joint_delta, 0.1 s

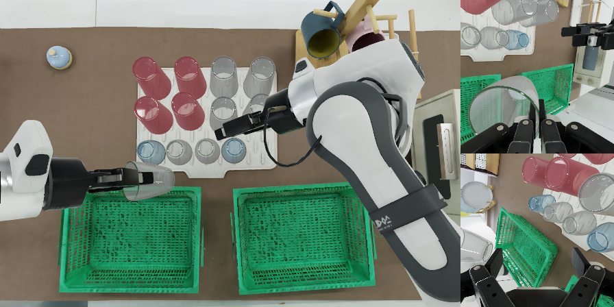R joints 15 16 4 -94 50 108 -18, 564 -26 256, -16 72 -67, 27 -62 -73, 87. L joints -34 -19 12 -124 -43 118 -7, 467 128 332, 6 -70 -71, 7 -71 70, 6. Camera 453 -16 879, 11 -2 -99, -1 -100 2

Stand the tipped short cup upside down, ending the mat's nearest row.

R461465510425662475430501 L467534552483304512656494
